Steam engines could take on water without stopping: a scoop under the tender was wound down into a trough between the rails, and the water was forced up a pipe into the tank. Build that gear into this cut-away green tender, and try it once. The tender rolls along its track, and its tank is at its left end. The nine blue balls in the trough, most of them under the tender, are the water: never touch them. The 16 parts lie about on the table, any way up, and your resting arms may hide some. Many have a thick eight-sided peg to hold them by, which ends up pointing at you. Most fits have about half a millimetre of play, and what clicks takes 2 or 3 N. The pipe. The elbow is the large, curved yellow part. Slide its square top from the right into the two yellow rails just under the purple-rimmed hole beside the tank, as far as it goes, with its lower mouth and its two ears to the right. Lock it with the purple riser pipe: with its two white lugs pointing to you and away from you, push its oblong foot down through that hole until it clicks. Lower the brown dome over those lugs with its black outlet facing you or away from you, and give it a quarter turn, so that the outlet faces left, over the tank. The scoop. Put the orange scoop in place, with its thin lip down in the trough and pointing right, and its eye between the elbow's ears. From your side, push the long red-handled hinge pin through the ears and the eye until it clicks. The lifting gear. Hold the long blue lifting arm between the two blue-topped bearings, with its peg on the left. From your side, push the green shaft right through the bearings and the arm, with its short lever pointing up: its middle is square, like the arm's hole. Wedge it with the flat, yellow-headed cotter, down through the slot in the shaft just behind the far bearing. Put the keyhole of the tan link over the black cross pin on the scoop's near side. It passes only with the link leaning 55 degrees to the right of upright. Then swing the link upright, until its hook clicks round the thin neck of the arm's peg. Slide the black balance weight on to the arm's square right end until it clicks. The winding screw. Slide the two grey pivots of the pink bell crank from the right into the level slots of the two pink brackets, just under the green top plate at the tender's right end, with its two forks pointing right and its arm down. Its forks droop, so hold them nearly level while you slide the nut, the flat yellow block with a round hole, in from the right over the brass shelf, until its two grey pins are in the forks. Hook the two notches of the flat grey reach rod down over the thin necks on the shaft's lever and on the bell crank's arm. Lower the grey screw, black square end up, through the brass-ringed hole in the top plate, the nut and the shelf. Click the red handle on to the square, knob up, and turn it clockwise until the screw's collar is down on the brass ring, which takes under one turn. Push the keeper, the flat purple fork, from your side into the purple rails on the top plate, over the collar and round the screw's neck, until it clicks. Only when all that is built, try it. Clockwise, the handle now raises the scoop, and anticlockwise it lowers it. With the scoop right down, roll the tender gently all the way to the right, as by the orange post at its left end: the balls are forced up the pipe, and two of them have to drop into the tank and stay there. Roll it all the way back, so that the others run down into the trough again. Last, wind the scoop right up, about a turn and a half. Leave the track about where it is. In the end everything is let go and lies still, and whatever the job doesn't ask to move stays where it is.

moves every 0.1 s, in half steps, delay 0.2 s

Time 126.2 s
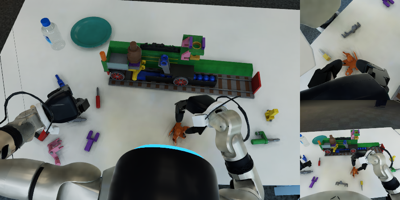C564 R530654305458586471444500583030e567647259 L442654325488572568599504513025e427598268

R500500500500500500505
R500500500500500500505
R500500500500500500505
R500500500500500500505
R495514497500500502505
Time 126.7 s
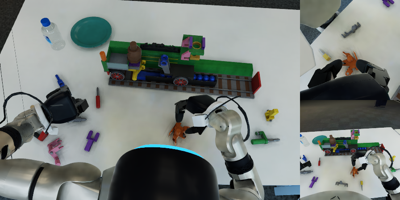C564 R530654305458586471444500583030e566647258 L441654325488572568599504513025e427598268

R491524493498500502505
R489526492500500500505
R489522494502500500505
R493514497502500500505
R493510497502498500505
R492512497500500500505
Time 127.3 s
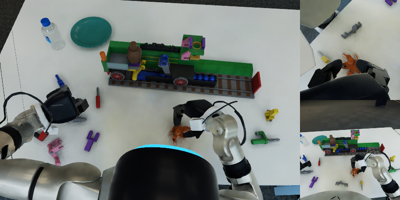C564 R528658303457586471444500583031e566648256 L441654325488572568599504513025e427598268

R491514495500500500505
R491516495500500500505
R491516495502500498505
R493510497502498500468
R496504499500498500468
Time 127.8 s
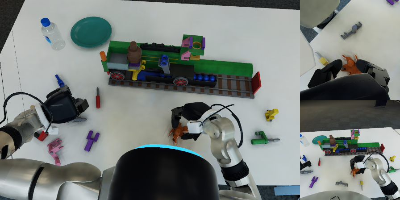C564 R527661302457586471444500583031e565649254 L441654325488572568599504513025e427598268

R498502500500498500480
R498502500500500500490
R498502500500500500490
R498502500500500500490
hold
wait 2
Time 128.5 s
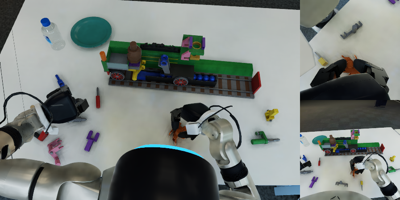C564 R526661302458586472444500583014e565649254 L442654325488572568599504513025e427598268

hold
R498486498
R498472498
R492462499509490491490
R486462502517482481490
R482474505520476473490
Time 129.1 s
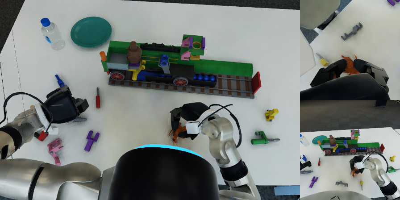C564 R526658302459587471442500582014e565649256 L442654325488572568599504513025e427598268

R482484505520476471490
R485488506522474471490
R483490509524474470490
R483490511524474468490
R484492512524474468490
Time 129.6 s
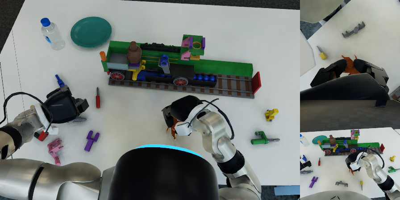C564 R522654303483596480428502569014e565646264 L442654325488572568599504513025e427598268

R486494514522474471490
R486494516522474471490
R484494518524474470490
R487494520524476468490
R487496522524476470490
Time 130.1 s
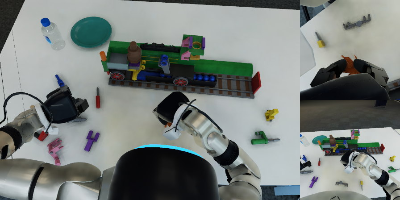C564 R519653306508600496416509553014e564642271 L442654325488572568599504513025e427598268

R487496524524476470490
R486496526524474470490
R484496527524474470490
R486498528524476470490
R486498530524476472490
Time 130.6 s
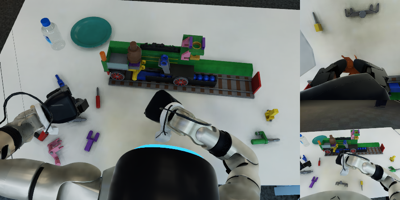C564 R516653311530594516410522538014e562638278 L442654325488572568599504513025e427598268

R487498534524476472490
R487498534524474472490
R487498536526474472490
R487498536526474472490
R488498540526476472490
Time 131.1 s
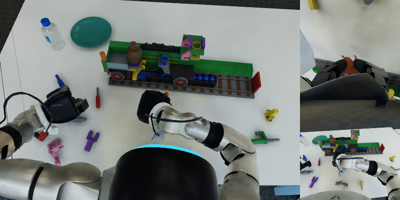C564 R513654317544581538410537524014e559633283 L442654325488572568599504513025e427598268

R488498540526476470490
R488500542526476470490
R488500544526476472490
R489500546524476472490
R489500548526476472490
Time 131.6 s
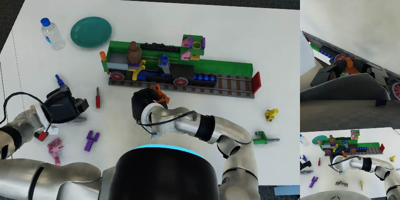C564 R510656324549562561416553513014e556629287 L442654325488572568599504513025e427598268

R491500546525478474490
R494500541521482479490
R493496537518486483490
R496492529514490488490
R498490525511494492490
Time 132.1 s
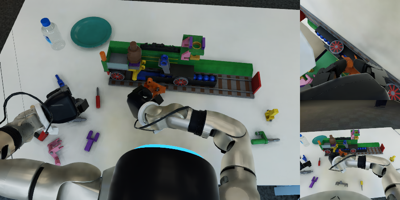C564 R508659332547544576426566508014e552626289 L442654325488572568599504513025e427598268

R498488525510496497490
R500486526510498497490
R498486527510498499490
R496486527510498499490
R497486523508498499490
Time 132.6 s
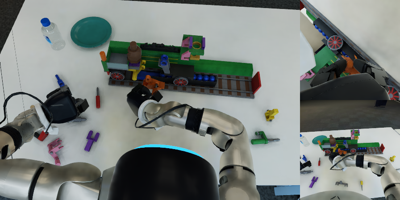C564 R508660335546539580429570507014e551625290 L442654325488572568599504513025e427598268

R498482516508500501490e495482509
R498482512506500501490e497482507
R497486508
R497488507
R497484508505502505490
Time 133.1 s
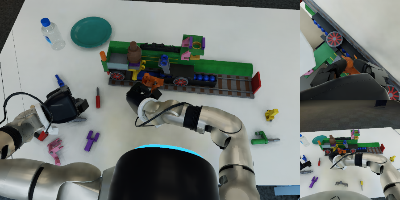C564 R508660337545536582431572507014e550623291 L442654325488572568599504513026e427598268

R497486508
R497490507
R498494502
hold
hold
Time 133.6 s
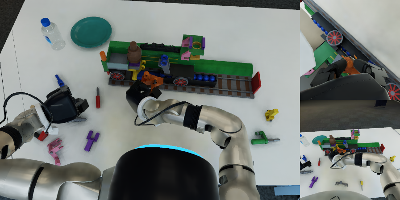C564 R507658338545536582429570508014e550623291 L442654325488572568599504513026e427598268

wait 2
R500500502
R503500506
R503500508
R503500510
R503500510
R501500508
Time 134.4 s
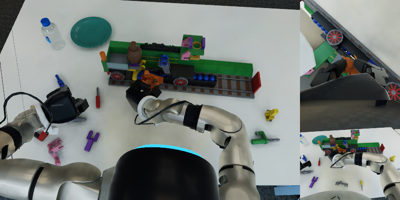C564 R507658339545536582429570509014e550622291 L442654325488572568599504513026e427598268

R501500510
R501500510e495486505
R502500512e495486505
R503506510
R507508507
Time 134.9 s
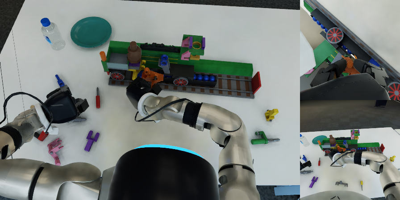C564 R507657341545535582429569509014e549621292 L442654325488572568599504513026e427598268

R507502509
R505500507
R507500507
R507502505
R505502503
